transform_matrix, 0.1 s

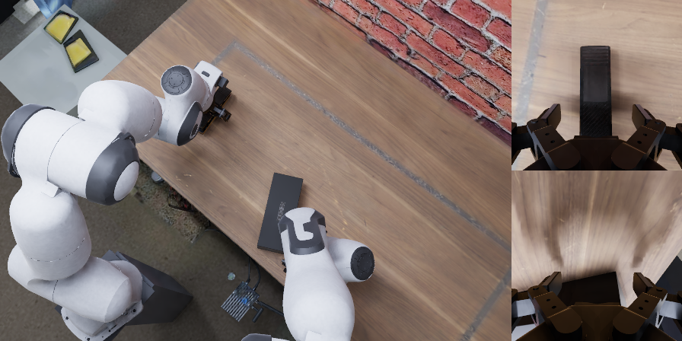R 385 -45 25, -7 42 -91, -99 -15 0, 85. L 536 388 54, 27 4 -96, 14 -99 -1, 85. Camera 184 -79 1325, 22 19 -96, 65 -76 0
right matrix: 0.137 -0.988 -0.066 0.385 -0.896 -0.152 0.416 -0.045 -0.422 0.002 -0.907 0.025; gripper: 0.085
left matrix: 0.953 0.142 0.266 0.536 0.136 -0.990 0.043 0.388 0.269 -0.005 -0.963 0.054; gripper: 0.085

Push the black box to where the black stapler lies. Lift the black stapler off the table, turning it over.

right matrix: 0.138 -0.988 -0.068 0.385 -0.895 -0.154 0.419 -0.042 -0.425 0.003 -0.905 0.026
left matrix: 0.953 0.144 0.266 0.536 0.137 -0.990 0.043 0.388 0.270 -0.005 -0.963 0.055; gripper: 0.081
